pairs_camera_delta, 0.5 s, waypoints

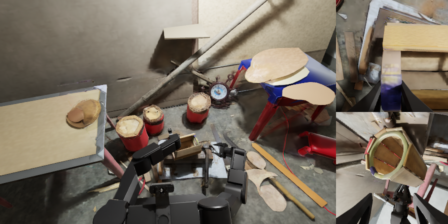R 345 277 1251, -74 -3 67, -29 92 -28, 54. L 36 259 1296, -3 46 89, 96 -24 15, 24. Camera 1430, -3 -65 -76

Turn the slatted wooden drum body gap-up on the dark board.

R: position x=+0 y=+0 z=+0 grip=+1 | L: position x=-1 y=+5 z=+6 rotation rx=-0.2 ry=-0.5 rz=-0.2 grip=-24
